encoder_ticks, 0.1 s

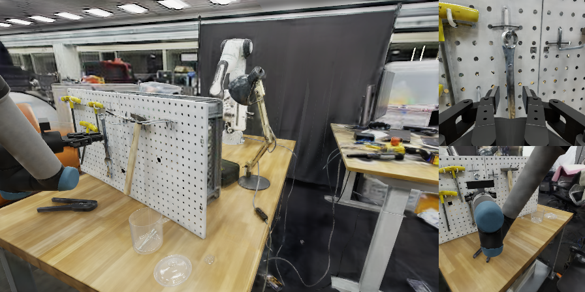R joints -147 -33 94 -240 -144 0, 622 320 249, 93 -36 0, -36 -93 -1, 32. Camera 157 -445 468, 84 45 -30, 48 -88 2
371,1668,3113,-684,414,2051,32

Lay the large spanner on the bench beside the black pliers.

366,1671,3108,-682,419,2051,32
